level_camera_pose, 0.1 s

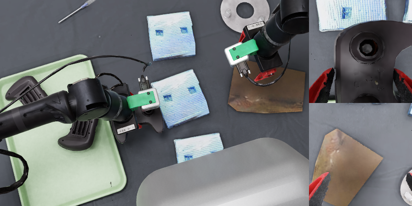R 233 877 305, -16 99 -5, -36 -1 93, 89. L -50 917 185, 33 94 9, 25 0 -97, 69. Camera 1002, 0 98 22, 100 0 0
R558719326484599495464499593089 L487729296533594509525500403069

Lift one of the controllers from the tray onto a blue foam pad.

R558719326484599495464499593088 L503731306532594511530500405028
